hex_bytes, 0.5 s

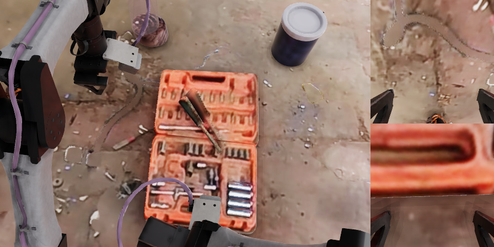R 33 771 120, 6 96 28, 99 -3 -13, 89. L -192 674 477, -2 100 -1, -7 -1 -100, 89. Camera 792, 0 89 46, 100 0 0

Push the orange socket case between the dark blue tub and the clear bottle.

88C7CB86580786281E00C80080080080080080000E
